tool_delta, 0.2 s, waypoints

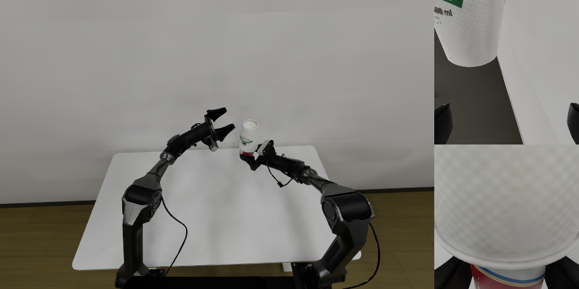R 110 693 517, -78 25 57, 58 0 81, 57. L 22 510 541, 89 -36 27, -25 9 96, 98. Camera 923, -2 78 63, 100 3 0

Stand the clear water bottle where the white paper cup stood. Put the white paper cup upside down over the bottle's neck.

R493480515499500502496 L476519484493497497501
